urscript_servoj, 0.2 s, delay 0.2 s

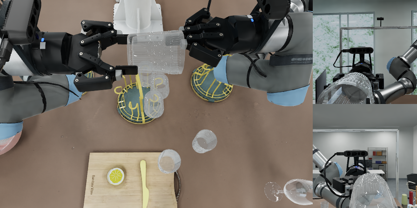R joints 58 -33 58 34 127 46, 598 -21 514, 1 100 0, 100 -1 -1, 67. L joints -57 -139 -71 -209 -123 -44, 564 52 517, 5 -100 0, -100 -5 0, 8. Camera 834 -16 815, -40 9 -91, 7 100 7
servoj([1.0084, -0.5703, 1.0143, 0.6005, 2.2088, 0.8020]) # right
rq_move(60) # right
servoj([-0.9948, -2.4299, -1.2401, -3.6466, -2.1456, -0.7763]) # left
rq_move(232) # left

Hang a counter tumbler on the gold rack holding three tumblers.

servoj([1.0030, -0.5696, 1.0238, 0.5847, 2.2056, 0.7932]) # right
rq_move(177) # right
servoj([-0.9973, -2.4310, -1.2416, -3.6444, -2.1463, -0.7777]) # left
rq_move(129) # left
